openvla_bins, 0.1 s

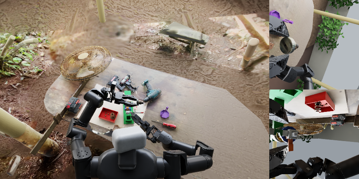R -23 205 1282, -75 -57 35, 0 -52 -85, 56. L 15 96 1193, 97 24 1, -14 59 -79, 44. Camera 1357, 2 -55 -83

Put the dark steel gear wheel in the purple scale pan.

130 127 127 121 123 127 155 128 128 128 128 128 128 0
